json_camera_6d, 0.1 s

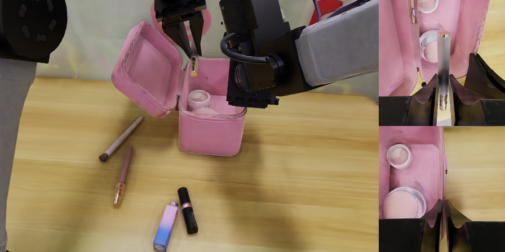R 101 -54 587, 8 -13 99, 99 8 -7, 5. L 7 -136 564, 29 53 80, 96 -20 -21, 13. Camera 458, 1 -74 -67
{"right": {"position": [0.101, -0.054, 0.587], "rotation": [0.073, -0.988, -0.135, 0.994, 0.083, -0.069], "gripper": 0.005}, "left": {"position": [0.007, -0.136, 0.564], "rotation": [-0.042, -0.825, 0.564, 0.957, -0.196, -0.214], "gripper": 0.013}}

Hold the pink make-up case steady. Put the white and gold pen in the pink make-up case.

{"right": {"position": [0.101, -0.054, 0.587], "rotation": [0.073, -0.988, -0.135, 0.994, 0.083, -0.069], "gripper": 0.000}, "left": {"position": [0.031, -0.121, 0.582], "rotation": [-0.058, -0.822, 0.567, 0.935, -0.243, -0.257], "gripper": 0.000}}
